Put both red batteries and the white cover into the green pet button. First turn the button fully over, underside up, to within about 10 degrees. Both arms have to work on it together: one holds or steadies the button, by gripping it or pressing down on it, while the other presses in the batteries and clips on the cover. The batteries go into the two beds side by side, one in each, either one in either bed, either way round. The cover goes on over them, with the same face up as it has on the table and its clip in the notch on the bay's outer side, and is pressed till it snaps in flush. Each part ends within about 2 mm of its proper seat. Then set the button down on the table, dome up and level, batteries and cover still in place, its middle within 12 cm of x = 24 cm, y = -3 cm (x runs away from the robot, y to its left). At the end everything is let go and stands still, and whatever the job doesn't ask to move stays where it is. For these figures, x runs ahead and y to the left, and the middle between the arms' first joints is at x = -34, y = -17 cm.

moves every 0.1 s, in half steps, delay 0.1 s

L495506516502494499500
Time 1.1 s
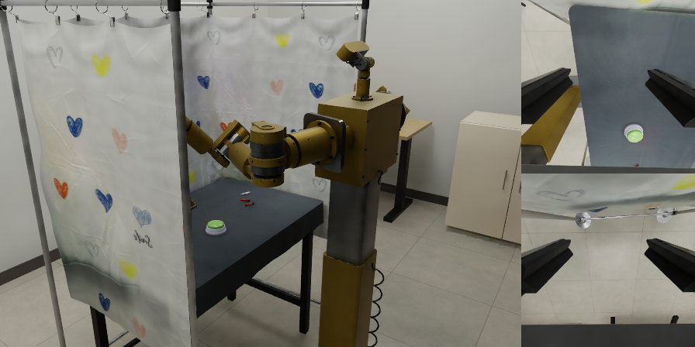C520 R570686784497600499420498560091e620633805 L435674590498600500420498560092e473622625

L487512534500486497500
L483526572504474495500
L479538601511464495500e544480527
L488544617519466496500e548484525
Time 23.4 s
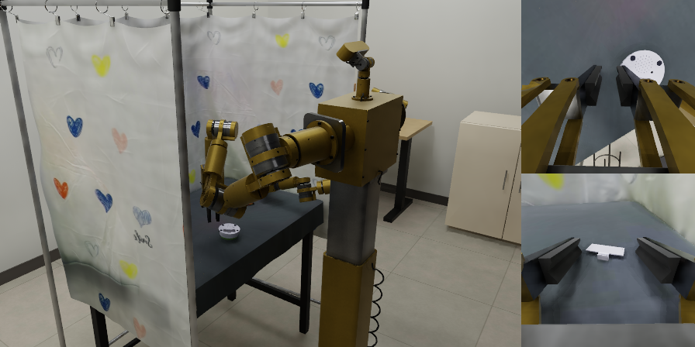C520 R486717774434540564570501572073e616674701 L458699654497600509597500524020e464650598

R498496497501500502495
R501500502500500500492
R500500500502500499492
R500500500500500500492
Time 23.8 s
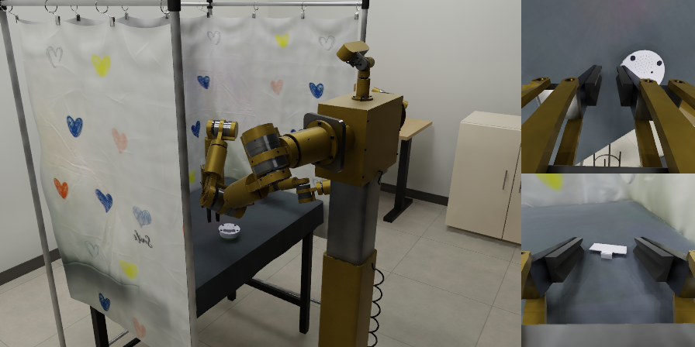C520 R486716774434539564570501572064e616675702 L458699654497600509597500524020e464650598

R498500501500500500492
R500502500500500500492
R500500500500500500492
R500502500500500500492
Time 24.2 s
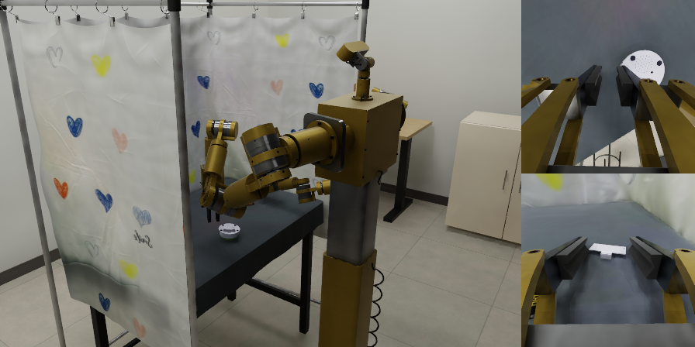C520 R486716774434539564570500572055e616675702 L458699654497600509597500524020e464650598

R500500500500500500492
R500500500500500500492
R500500500500500500492
R500500500500500500495
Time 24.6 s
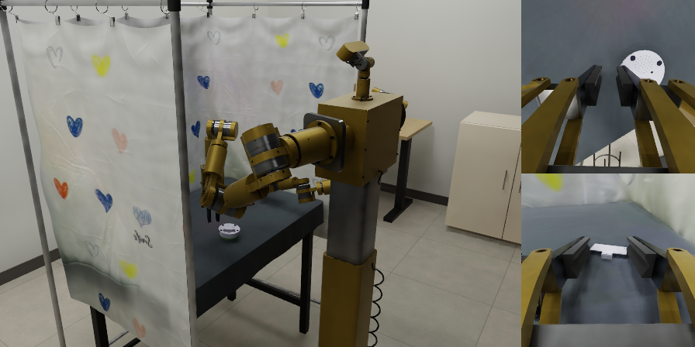C520 R486716774434539564570500571050e616675702 L458699654497600509597500524020e464650598

R500500500500500500495
R500500500500500500506
hold
hold
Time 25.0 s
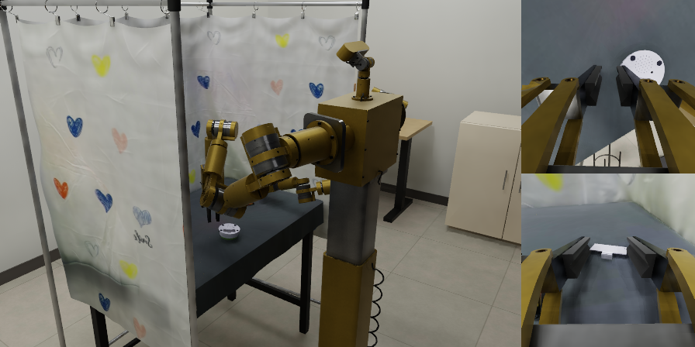C520 R486716774434539564570500571050e616674702 L458699654497600509597500524020e464650598

hold
R503472498
R506444495
R503462493
R499488491e501502502
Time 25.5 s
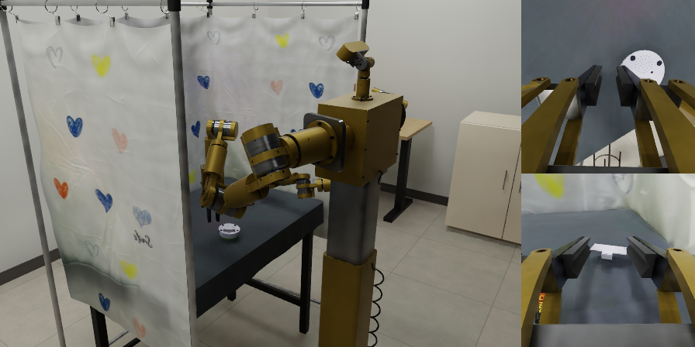C520 R487709773434539564570500572050e616673699 L458699654497600509597500524020e464650598

Re501506509
hold
hold
R493492497501498502500e500500500
